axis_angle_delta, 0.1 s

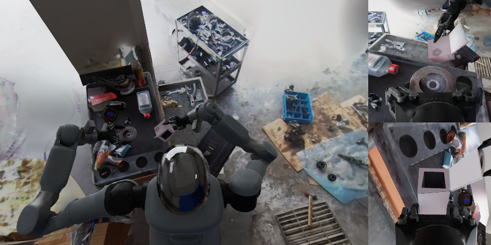R 418 87 102, 7 76 -65, 17 63 76, 54. L 357 287 147, 29 -72 -63, -90 -42 8, 98. Camera -127 -1 1198, 46 -1 -89, -3 -100 -1

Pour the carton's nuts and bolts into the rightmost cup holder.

right position: -2.7 2.6 0.4; rotation: -0.06 -0.72 0.69 7.9; gripper: 3.9
left position: 0.0 0.0 0.0; rotation: 0.76 0.65 0.11 0.1; gripper: 8.4
